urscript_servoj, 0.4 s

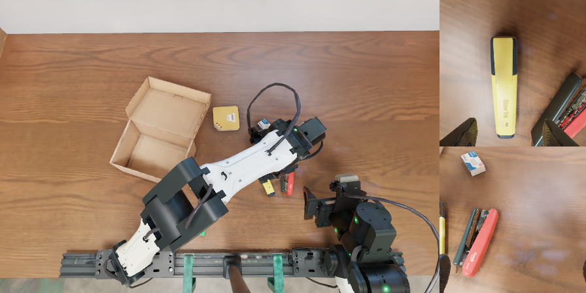R joints 5 2 11 -46 -3 0, 178 -229 110, 79 12 -60, 12 -99 -3, 91. L joints -58 126 100 -63 1 -77, 236 -100 63, 0 -1 -100, 35 -94 1, 48. Camera 65 33 785, 32 0 -95, 0 -100 0
servoj([0.0920, 0.0333, 0.1925, -0.8115, -0.0581, -0.0057]) # right
rq_move(0) # right
servoj([-1.0097, 2.2047, 1.7412, -1.0958, 0.0195, -1.3370]) # left
rq_move(121) # left

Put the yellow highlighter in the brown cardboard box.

servoj([-1.0303, 2.2554, 1.6332, -0.9692, 0.0222, -1.3149]) # left
rq_move(124) # left
